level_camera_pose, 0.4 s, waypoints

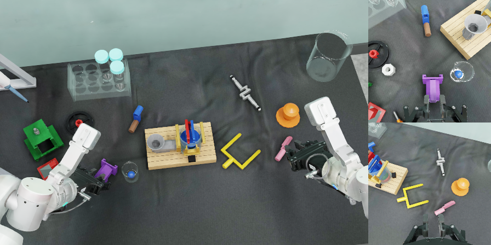R 239 910 385, -33 71 63, 88 0 47, 17. L -207 1023 362, 29 81 51, 86 1 -50, 17. Camera 1083, 0 90 44, 100 0 0
R560728346467571563588500547017 L448756341529581551586501450017

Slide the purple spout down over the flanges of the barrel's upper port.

L451764345529581551587500450041
